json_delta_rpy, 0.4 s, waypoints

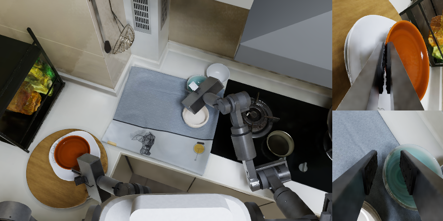R 627 -114 87, 62 28 -73, 62 -74 25, 28. L 264 360 107, 38 71 -59, 72 18 67, 1. Camera 12 32 1244, 40 -3 -92, -2 -100 2

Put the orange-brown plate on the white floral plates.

{"right": {"position": {"x": 0.5, "y": -0.8, "z": 0.0}, "rotation": {"roll": -0.1, "pitch": 0.0, "yaw": 0.1}}, "left": {"position": {"x": 0.3, "y": -0.2, "z": -5.1}, "rotation": {"roll": -0.1, "pitch": 0.2, "yaw": -0.2}, "grip": 0.00}}
